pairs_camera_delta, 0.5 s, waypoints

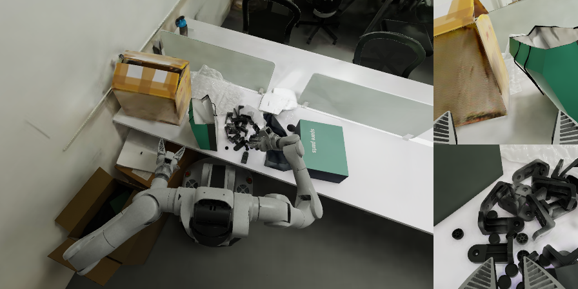R 209 -14 1399, -51 -3 86, 72 -56 41, 31. L -242 -4 1252, 8 -68 73, 93 32 19, 119. Camera 1317, 2 -46 -89

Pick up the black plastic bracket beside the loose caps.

R: position x=-32 y=-7 z=+52 rotation rx=+3.3 ry=+5.0 rz=+0.0 grip=+1
